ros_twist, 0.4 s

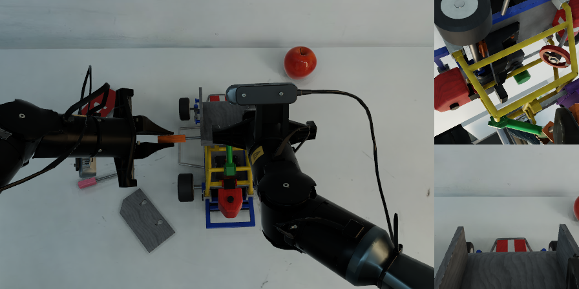R 441 -42 243, 91 4 -40, 5 -100 0, 5. L 411 106 201, 36 -70 -61, 88 5 47, 11. Camera 97 23 684, 53 0 -85, -1 -100 0

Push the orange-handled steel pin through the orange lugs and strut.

right_twist: {linear: {x: 0.000, y: 0.000, z: 0.000}, angular: {x: 0.00, y: 0.00, z: 0.00}}
right_gripper: {position: 0.000}
left_twist: {linear: {x: 0.000, y: -0.027, z: 0.000}, angular: {x: 0.00, y: 0.00, z: 0.00}}
left_gripper: {position: 0.000}
